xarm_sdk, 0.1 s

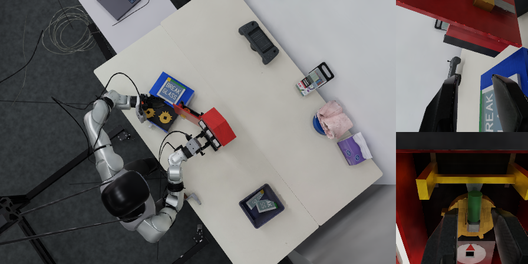R 382 17 193, 100 -1 0, -1 -100 1, 25. L 305 253 140, 79 -60 -14, -33 -21 -92, 27. Camera 229 -99 1504, 9 12 -99, 80 -60 0
right.set_servo_cartesian([381.7, 16.7, 192.6, 116.3, -89.6, 63.1])
right.set_gripper_position(259)
left.set_servo_cartesian([305.0, 253.1, 140.1, -98.8, -21.3, -123.9])
left.set_gripper_position(279)

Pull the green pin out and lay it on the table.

right.set_servo_cartesian([390.0, 16.3, 193.5, 164.5, -89.8, 15.2])
right.set_gripper_position(261)
left.set_servo_cartesian([305.1, 253.0, 140.2, -98.8, -21.3, -123.9])
left.set_gripper_position(287)
